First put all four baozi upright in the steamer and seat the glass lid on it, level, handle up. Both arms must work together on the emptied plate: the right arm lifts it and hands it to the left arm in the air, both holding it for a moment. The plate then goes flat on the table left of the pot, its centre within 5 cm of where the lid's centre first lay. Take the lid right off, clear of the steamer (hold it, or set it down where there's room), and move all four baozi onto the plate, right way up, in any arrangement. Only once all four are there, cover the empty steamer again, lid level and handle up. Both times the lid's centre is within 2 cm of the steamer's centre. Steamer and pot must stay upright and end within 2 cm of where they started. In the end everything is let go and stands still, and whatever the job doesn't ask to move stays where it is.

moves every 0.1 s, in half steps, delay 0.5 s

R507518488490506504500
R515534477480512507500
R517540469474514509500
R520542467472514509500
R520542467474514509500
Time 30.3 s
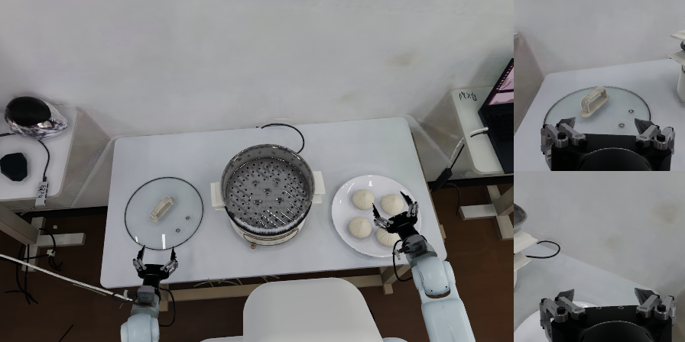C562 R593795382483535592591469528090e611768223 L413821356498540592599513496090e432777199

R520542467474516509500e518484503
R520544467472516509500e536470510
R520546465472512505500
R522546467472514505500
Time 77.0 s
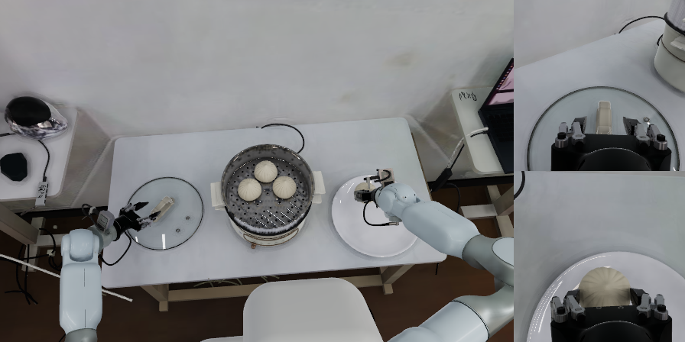C562 R587830402495587550599500511071e629717299 L404826391547561563580500440057e388770256

R456416496
R450400494
R444390495
R446390494
R444402493
R442412493
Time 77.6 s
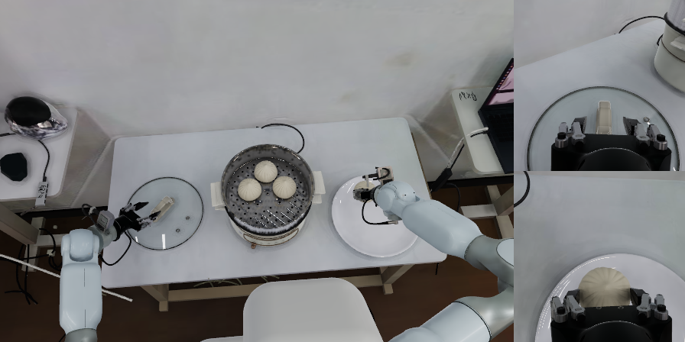C562 R584824400496587549599499510071e630715297 L404826391547561563580500440057e388770256

R440432491
R436446493
R434462489500500502490
R430470489
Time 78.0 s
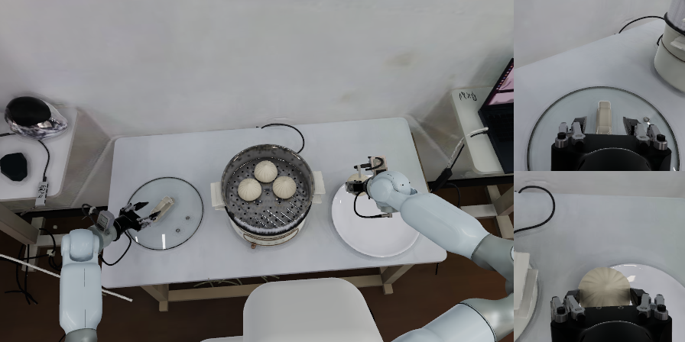C562 R574804398496587549599499510071e631711296 L404826391547561563580500440057e388770256

R425480487502500500490e474482539
R423486486e470482545
R423494482
R423498484500500500490
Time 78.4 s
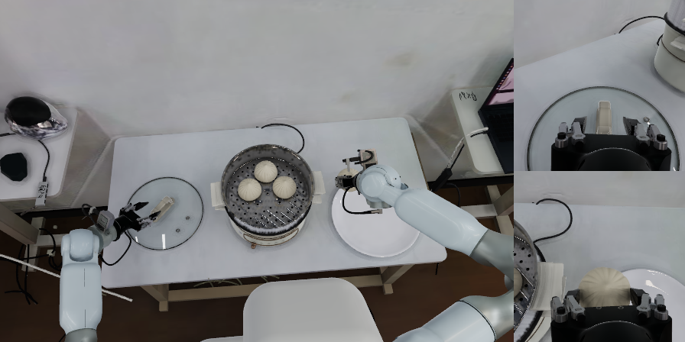C562 R566792396496587549600499510071e631708297 L404826391547561563580500440057e388770256

R423502482
R421502482
R421502482500500500490
R421500482
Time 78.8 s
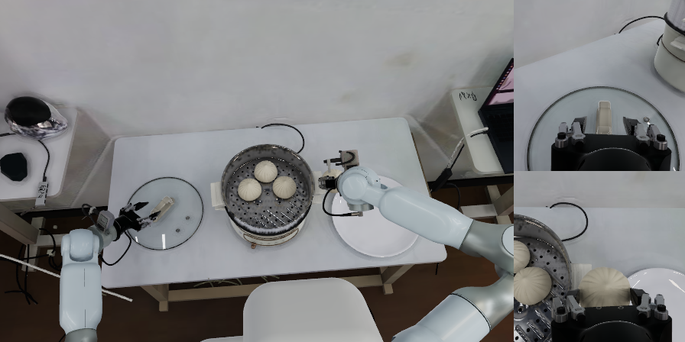C562 R551788393496587550600500507071e625705305 L404826391547561563580500440057e388770256

R419500480500500500490
R421502480e448514546
R421506480e444514543
R421510480498500500490
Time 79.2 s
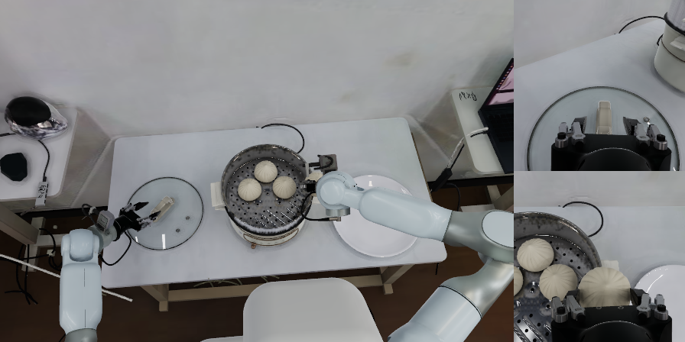C562 R537788390497586550600500505071e618705314 L404826391547561563580500440057e388770256

R429524483
R431536485
R445550485
R453556486
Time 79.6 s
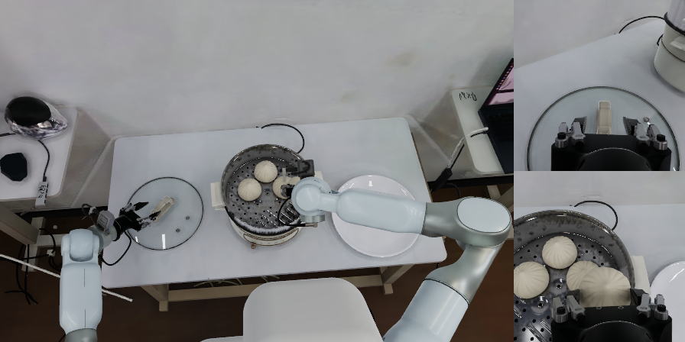C562 R523787387498586551600500503071e609706322 L404826391547561563580500440057e388770256

R470540489e467498517
R474536491e471494515
R478532499
R476534495
